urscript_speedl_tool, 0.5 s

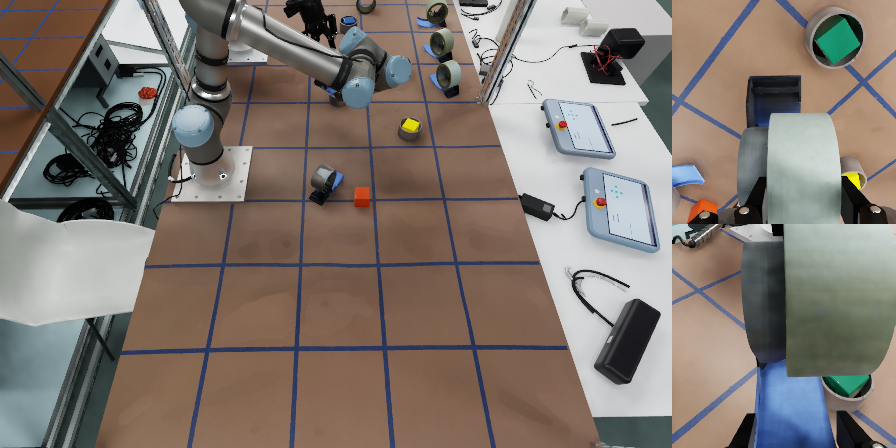R 16 814 1009, -47 67 58, 72 -9 68, 54. L -34 718 1076, 34 91 -24, 72 -10 68, 49. Camera 989, -1 86 50, 100 1 0

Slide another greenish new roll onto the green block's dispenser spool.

speedl(in_tool([0.000, 0.000, 0.000, 0.00, 0.00, 0.00]), a=5) # right
rq_move(214) # right
speedl(in_tool([0.001, -0.018, 0.003, 0.00, 0.00, 0.00]), a=5) # left
rq_move(231) # left
